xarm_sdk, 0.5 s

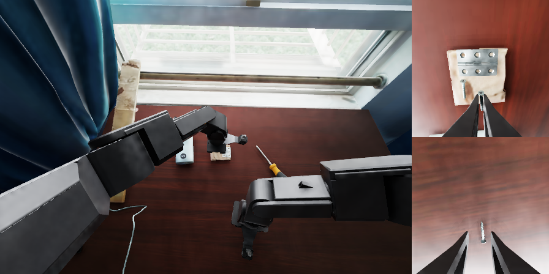R 284 -94 24, -1 -1 -100, 19 98 -1, 28. L 534 2 31, -1 -1 -100, -100 4 1, 5. Base. Camera 217 24 684, 50 3 -87, 2 -100 -2
right.set_servo_cartesian([284.0, -93.6, 23.6, -179.4, -0.5, 168.9])
right.set_gripper_position(239)
left.set_servo_cartesian([533.7, 1.6, 31.1, 179.2, -0.4, -92.5])
left.set_gripper_position(45)
base.move(0.0, 0.0, 0.0)

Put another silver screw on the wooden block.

right.set_servo_cartesian([285.6, -91.9, 24.3, -179.5, -0.4, 169.0])
right.set_gripper_position(243)
left.set_servo_cartesian([534.3, 0.7, 31.5, 179.5, -0.4, -92.8])
left.set_gripper_position(0)
